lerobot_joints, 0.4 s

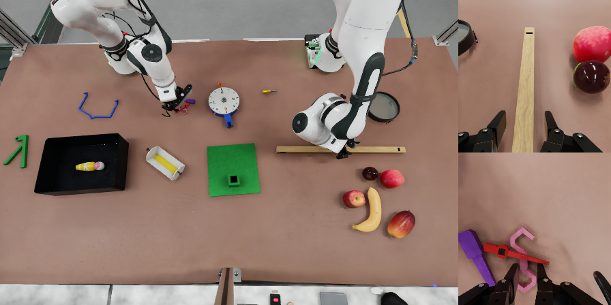R joints 42 10 3 -158 -4 168 -8, 257 -247 17, 1 0 -100, 86 -52 1, 26. L joints -39 30 17 -125 47 124 -148, 485 525 51, 1 77 -64, 100 -2 0, 51. Camera 819 26 939, -33 -2 -94, 0 100 -2
{"right_j1.pos": 42.3, "right_j2.pos": 9.7, "right_j3.pos": 3.3, "right_j4.pos": -158.4, "right_j5.pos": -3.8, "right_j6.pos": 168.3, "right_j7.pos": -8.3, "right_grip.pos": 29, "left_j1.pos": -38.7, "left_j2.pos": 29.6, "left_j3.pos": 17.5, "left_j4.pos": -125.3, "left_j5.pos": 47.2, "left_j6.pos": 123.6, "left_j7.pos": -148.4, "left_grip.pos": 57}

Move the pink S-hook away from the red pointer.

{"right_j1.pos": 42.2, "right_j2.pos": 10.3, "right_j3.pos": 3.3, "right_j4.pos": -158.0, "right_j5.pos": -3.9, "right_j6.pos": 168.4, "right_j7.pos": -8.4, "right_grip.pos": 30, "left_j1.pos": -38.5, "left_j2.pos": 29.6, "left_j3.pos": 17.4, "left_j4.pos": -125.3, "left_j5.pos": 47.2, "left_j6.pos": 123.6, "left_j7.pos": -148.4, "left_grip.pos": 56}
